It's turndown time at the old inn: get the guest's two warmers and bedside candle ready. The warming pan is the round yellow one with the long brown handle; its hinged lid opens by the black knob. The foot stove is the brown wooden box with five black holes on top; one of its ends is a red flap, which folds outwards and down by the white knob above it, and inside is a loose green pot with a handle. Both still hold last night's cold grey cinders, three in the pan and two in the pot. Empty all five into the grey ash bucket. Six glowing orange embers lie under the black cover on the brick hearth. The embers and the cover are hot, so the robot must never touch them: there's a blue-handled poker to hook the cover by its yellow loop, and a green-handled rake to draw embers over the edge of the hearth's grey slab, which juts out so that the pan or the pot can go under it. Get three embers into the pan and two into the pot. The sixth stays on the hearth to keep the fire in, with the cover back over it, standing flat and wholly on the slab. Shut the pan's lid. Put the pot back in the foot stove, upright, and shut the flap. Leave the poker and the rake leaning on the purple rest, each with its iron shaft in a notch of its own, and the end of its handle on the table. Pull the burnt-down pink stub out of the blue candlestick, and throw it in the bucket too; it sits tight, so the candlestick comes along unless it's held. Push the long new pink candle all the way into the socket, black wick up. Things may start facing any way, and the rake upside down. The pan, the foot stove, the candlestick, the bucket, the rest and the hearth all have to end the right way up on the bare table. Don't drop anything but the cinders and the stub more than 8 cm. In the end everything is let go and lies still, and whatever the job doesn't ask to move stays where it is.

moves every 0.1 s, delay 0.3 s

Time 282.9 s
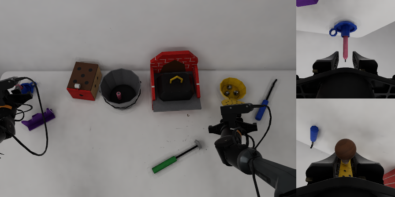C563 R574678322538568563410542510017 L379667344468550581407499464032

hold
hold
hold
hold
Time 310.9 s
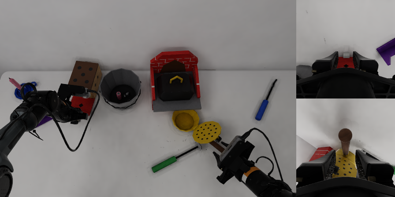C563 R557677295471568567439540432035 L432680323502598519401499515033

L504487523527500501500
L504488524527501500500
L505489525527502499500
L505491526528502497500
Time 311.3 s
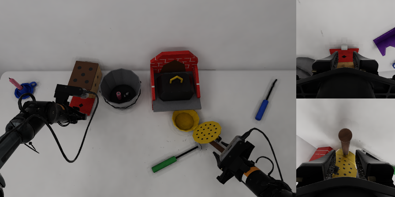C563 R557677295471568567439540432035 L431678327500591541401493514033

L506493526528502496500
L506497525526502494500
L505501523523503494500
L504502518518502495500
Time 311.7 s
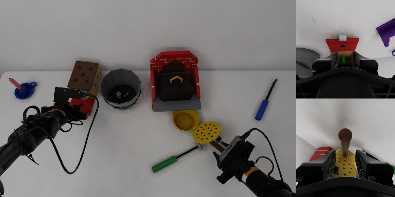C563 R557677295471568567439540432035 L432677333501576564401491513033

L503501515515502495500
L502501512512501495500
L502501511511501495500
L502502509511502495500
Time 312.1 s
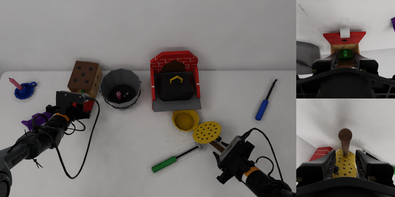C563 R557677295471568567439540432035 L434679339507562578401494514033

L502501508510502496500
L502500507508501496500
L502500507507501496500
L502499505506501497500
